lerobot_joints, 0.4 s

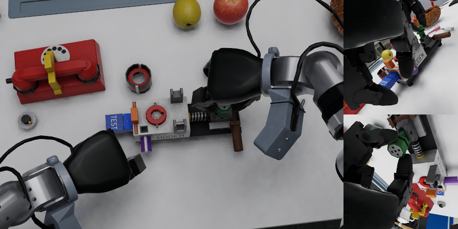R joints -57 -38 54 43 -52 -57 -12, 309 -81 92, 7 0 -100, 0 100 0, 26, tips 4 67 127, 3 101 123, -41 42 60. L joints -26 76 -61 -18 58 -10 24, 215 118 75, 31 2 -95, -11 99 -2, 28, tips 5 -65 119, 1 -107 125, -40 -49 61. Camera 54 30 776, 34 -3 -94, -8 -100 0
{"right_j1.pos": -57.2, "right_j2.pos": -37.8, "right_j3.pos": 54.3, "right_j4.pos": 43.1, "right_j5.pos": -52.3, "right_j6.pos": -57.0, "right_j7.pos": -12.5, "right_grip.pos": 27, "right_thumb_x.pos": 4.4, "right_thumb_y.pos": 66.6, "right_thumb_z.pos": 127.5, "right_index_x.pos": 2.8, "right_index_y.pos": 100.6, "right_index_z.pos": 122.5, "right_middle_x.pos": -40.9, "right_middle_y.pos": 41.8, "right_middle_z.pos": 59.8, "left_j1.pos": -26.1, "left_j2.pos": 75.7, "left_j3.pos": -61.3, "left_j4.pos": -18.0, "left_j5.pos": 57.6, "left_j6.pos": -10.4, "left_j7.pos": 24.4, "left_grip.pos": 29, "left_thumb_x.pos": 5.2, "left_thumb_y.pos": -65.3, "left_thumb_z.pos": 119.1, "left_index_x.pos": 1.4, "left_index_y.pos": -106.9, "left_index_z.pos": 125.2, "left_middle_x.pos": -39.6, "left_middle_y.pos": -48.8, "left_middle_z.pos": 60.6}

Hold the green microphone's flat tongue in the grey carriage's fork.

{"right_j1.pos": -57.0, "right_j2.pos": -37.4, "right_j3.pos": 54.7, "right_j4.pos": 43.9, "right_j5.pos": -53.4, "right_j6.pos": -56.7, "right_j7.pos": -13.8, "right_grip.pos": 12, "right_thumb_x.pos": 4.4, "right_thumb_y.pos": 66.4, "right_thumb_z.pos": 127.5, "right_index_x.pos": 2.8, "right_index_y.pos": 100.9, "right_index_z.pos": 122.6, "right_middle_x.pos": -40.9, "right_middle_y.pos": 41.8, "right_middle_z.pos": 59.8, "left_j1.pos": -26.1, "left_j2.pos": 75.7, "left_j3.pos": -61.3, "left_j4.pos": -18.0, "left_j5.pos": 57.6, "left_j6.pos": -10.4, "left_j7.pos": 24.4, "left_grip.pos": 36, "left_thumb_x.pos": 5.5, "left_thumb_y.pos": -66.2, "left_thumb_z.pos": 119.0, "left_index_x.pos": 1.6, "left_index_y.pos": -106.4, "left_index_z.pos": 125.1, "left_middle_x.pos": -39.6, "left_middle_y.pos": -48.8, "left_middle_z.pos": 60.5}
